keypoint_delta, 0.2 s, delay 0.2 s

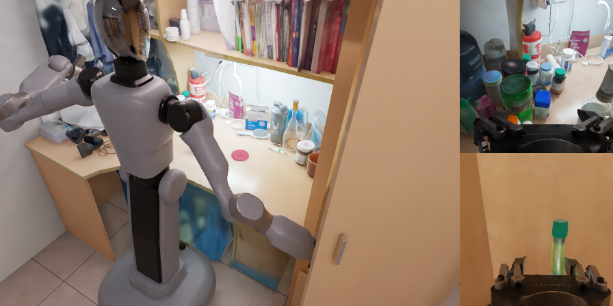R 602 1090 772, 94 26 21, 21 0 -98, 55. L -574 804 1567, 64 59 49, 61 -1 -79, 102. Camera 1103, 0 62 79, 100 0 0

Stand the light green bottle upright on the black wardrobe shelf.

R502498500509500460492500541
